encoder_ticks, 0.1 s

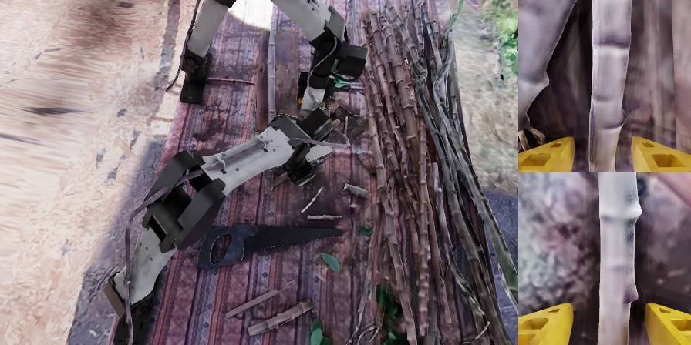R joints 48 136 109 -51 3 11, 345 44 24, 19 14 -97, 60 -80 0, 46. L joints -7 119 82 -54 6 89, 374 270 21, -1 -9 -100, -100 10 0, 36. Camera 274 -247 729, -4 35 -93, 99 12 0
2596,3595,3291,1473,2084,2173,46,1972,3398,2983,1434,2114,3060,36

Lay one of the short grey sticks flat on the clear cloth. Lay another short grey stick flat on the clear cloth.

2597,3600,3287,1477,2088,2174,2,1973,3403,2970,1451,2117,3061,32
